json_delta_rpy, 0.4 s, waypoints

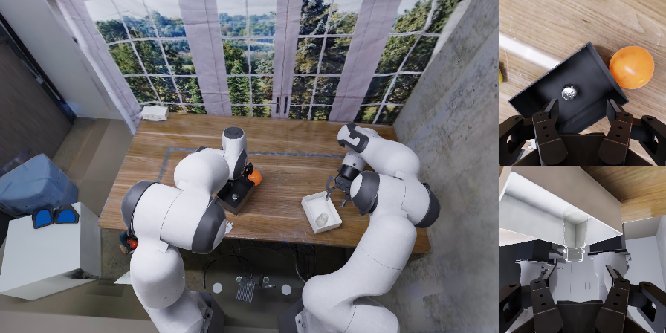R 438 -323 131, -77 39 -50, -45 -90 -2, 56. L 512 97 134, 1 -2 -100, 43 -90 3, 58. Camera -91 20 1156, 55 3 -83, 6 -100 1

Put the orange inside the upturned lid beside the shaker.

{"right": {"position": {"x": -10.6, "y": -78.9, "z": 12.4}, "rotation": {"roll": -5.5, "pitch": -8.4, "yaw": 1.0}, "grip": 0.66}, "left": {"position": {"x": 18.0, "y": -16.8, "z": 6.1}, "rotation": {"roll": 1.2, "pitch": 1.2, "yaw": -15.6}, "grip": 0.73}}
